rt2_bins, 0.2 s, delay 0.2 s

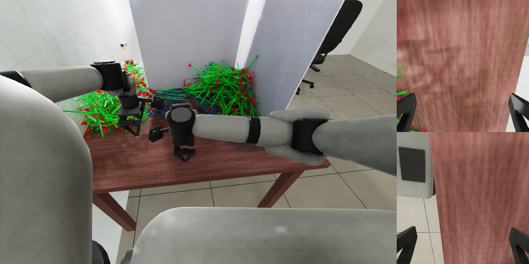R 425 110 131, 0 1 -100, 99 12 0, 89. L 496 285 185, -1 0 -100, -99 -13 1, 89. Base. Camera 61 59 594, 70 0 -72, 1 -100 0

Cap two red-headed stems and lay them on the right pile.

0 128 128 128 128 128 128 2 128 128 128 128 128 128 2 136 130 128
